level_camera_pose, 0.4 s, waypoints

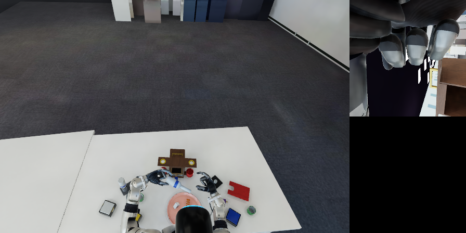R 144 934 422, -97 -24 4, -10 26 -96, 55, tips -18 -62 127, -17 -132 125, -1 -82 78, 13 -84 73, 29 -89 66. L -6 896 401, 90 -7 -43, 43 -6 90, 33, tips 20 68 134, 18 114 133, 20 80 82, 32 83 74, 44 86 63. Camera 1125, 2 73 68, 100 -3 0
R536733355403476504490526404055t500500500i500500500m500500500r500500500l500500500 L499724350590493457543494590033t500500500i500500500m500500500r500500500l500500500

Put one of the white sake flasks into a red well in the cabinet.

R532715353411477461523551417048t501497500i501503500 L508719346580454462539492592000
